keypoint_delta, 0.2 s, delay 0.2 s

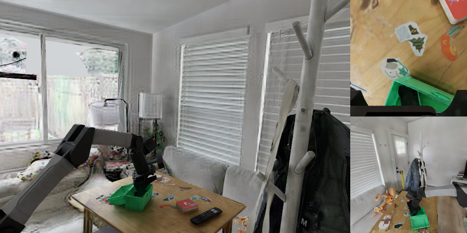R -133 460 985, 33 92 22, 15 18 -97, 46. Camera 502, 1 12 99, 100 -5 0

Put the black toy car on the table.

R506512500493501505496502497
